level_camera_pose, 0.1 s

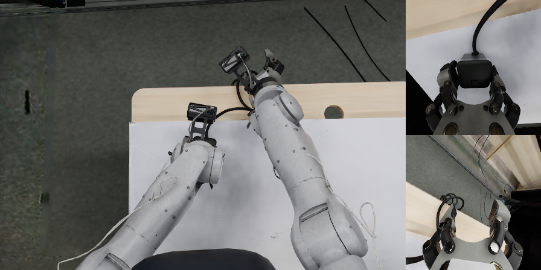R 146 1273 487, -8 66 75, 73 -48 49, 76. L 2 1313 269, 4 95 30, 99 0 -15, 69. Camera 1347, 0 97 23, 100 0 0
R536818372492566575573452549076 L500828317504595530599500485069

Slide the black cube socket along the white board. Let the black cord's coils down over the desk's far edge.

R537814372493567574579459545100 L500828317504595530599500485028
